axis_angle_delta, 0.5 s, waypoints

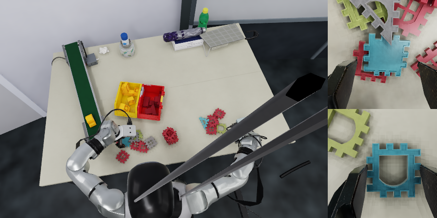R 287 -403 16, 55 11 -83, 18 -98 -1, 52. L 295 133 43, -1 -18 -98, -100 -3 2, 62. Camera -29 -40 1004, 44 -3 -90, -9 -100 -1

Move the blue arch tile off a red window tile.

right position: -0.1 -0.1 1.1; rotation: -0.63 0.68 0.37 0.2; gripper: 6.3
left position: 0.1 0.0 -1.4; rotation: 0.25 -0.91 -0.33 0.3; gripper: 6.3
